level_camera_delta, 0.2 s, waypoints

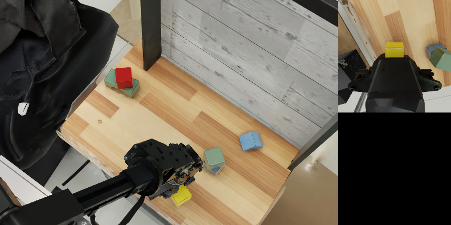R 10 712 144, 0 100 0, 84 1 54, 28. Camera 764, 0 93 36, 100 0 0

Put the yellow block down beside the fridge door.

R500512503500497500472
